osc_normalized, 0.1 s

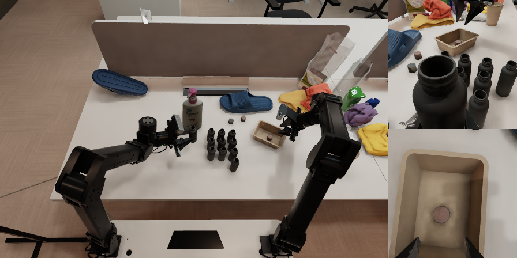R 445 -381 94, 23 46 -86, 90 -43 2, 37. L 374 16 147, 27 -94 -21, -96 -28 1, 31. Camera -85 21 863, 57 -2 -82, 0 -100 2

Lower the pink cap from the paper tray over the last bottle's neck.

[0.004, -0.002, -0.014, 0.000, 0.000, 0.000, 0.14, -0.004, -0.003, -0.004, 0.000, 0.000, 0.000, 1.00]
